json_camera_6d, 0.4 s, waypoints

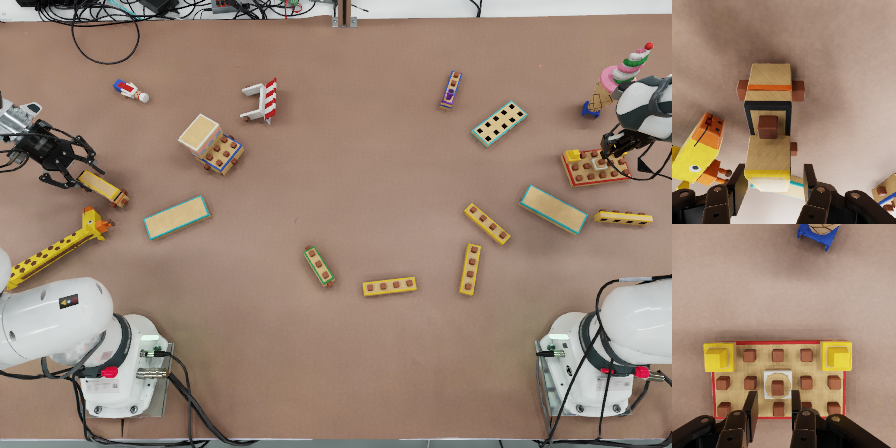R 700 -179 1081, 0 34 94, 99 -13 5, 31. L -616 -112 1082, 59 55 59, 48 -83 29, 51. Camera 1038, -1 -35 -94
{"right": {"position": [0.700, -0.179, 1.081], "rotation": [-0.140, -0.933, 0.333, 0.990, -0.132, 0.047], "gripper": 0.031}, "left": {"position": [-0.616, -0.112, 1.082], "rotation": [-0.651, -0.110, 0.751, 0.476, -0.830, 0.291], "gripper": 0.051}}

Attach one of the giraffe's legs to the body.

{"right": {"position": [0.700, -0.179, 1.081], "rotation": [-0.140, -0.933, 0.332, 0.990, -0.132, 0.047], "gripper": 0.030}, "left": {"position": [-0.642, -0.137, 1.045], "rotation": [-0.671, -0.128, 0.731, 0.485, -0.820, 0.302], "gripper": 0.051}}
